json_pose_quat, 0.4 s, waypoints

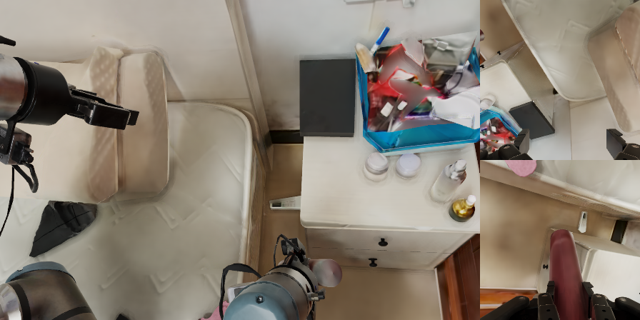R 331 -35 650, 38 5 -92, 75 57 34, 35. L 376 304 910, 49 -2 -87, 1 100 -2, 87. Camera 218 -119 1356, 32 38 -87, 50 -85 -19
{"right": {"position": [0.331, -0.035, 0.650], "rotation": [0.163, 0.450, 0.871, 0.111], "gripper": 0.035}, "left": {"position": [0.376, 0.304, 0.910], "rotation": [0.255, 0.000, 0.967, -0.011], "gripper": 0.087}}

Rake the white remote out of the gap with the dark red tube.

{"right": {"position": [0.336, -0.034, 0.644], "rotation": [0.162, 0.437, 0.878, 0.108], "gripper": 0.000}}
